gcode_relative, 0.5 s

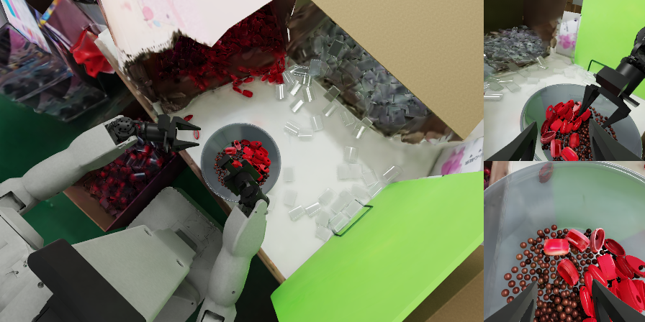R 435 22 103, 16 56 -81, 99 -12 12, 51. L 421 167 216, 61 -78 -10, -77 -62 17, 49. Camera 385 -68 1225, 7 8 -99, 68 -74 -1

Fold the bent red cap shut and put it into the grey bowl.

T1 G91 G1 X3.9 Y-45.6 Z23.3 A-1.6 B-0.3 C-8.2 S51.4
T2 G91 G1 X0.0 Y0.0 Z0.0 A0.0 B0.0 C0.0 S49.0
